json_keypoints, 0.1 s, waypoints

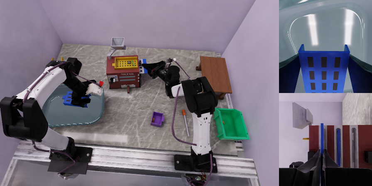R 489 -28 134, 70 71 0, 0 0 -100, 4. L 258 266 109, -4 -35 -94, -100 3 3, 74. Camera -104 -37 849, 49 3 -87, 7 -100 1
{"right": {"points": [404.3, -113.7, 134.1, 488.5, -28.3, 145.9, 488.5, -28.2, 122.0]}, "left": {"points": [263.0, 308.5, 221.4, 211.4, 267.8, 110.5, 305.1, 264.9, 107.7]}}

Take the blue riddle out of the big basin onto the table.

{"right": {"points": [404.3, -113.7, 133.9, 488.5, -28.3, 144.0, 488.5, -28.2, 124.0]}, "left": {"points": [264.1, 309.1, 239.3, 235.9, 267.5, 127.2, 288.6, 265.8, 127.0]}}
